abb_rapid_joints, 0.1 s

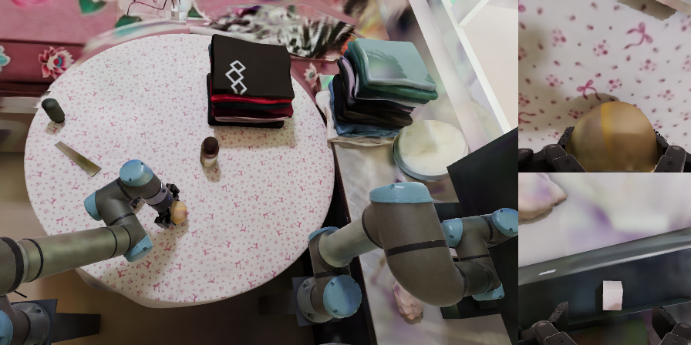R joints 1 -92 122 -139 -96 16, 112 -964 166, -9 -33 -94, 96 -26 0, 87. L joints 30 -70 123 -157 -105 44, 330 28 14, -9 -33 -94, 97 -26 0, 78. Camera -8 2 1128, 39 -24 -89, -10 -97 21
T_ROB_R: MoveAbsJ [0.8,-91.9,121.8,-139.4,-96.1,15.7], vmax, fine, tool0;
T_ROB_R: g_MoveTo 87.1;
T_ROB_L: MoveAbsJ [30.4,-70.3,122.9,-157.3,-104.6,44.1], vmax, fine, tool0;
T_ROB_L: g_MoveTo 77.7;

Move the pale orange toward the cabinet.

T_ROB_R: g_MoveTo 87.3;
T_ROB_L: MoveAbsJ [30.6,-70.4,122.8,-156.8,-104.9,44.2], vmax, fine, tool0;
T_ROB_L: g_MoveTo 87.6;
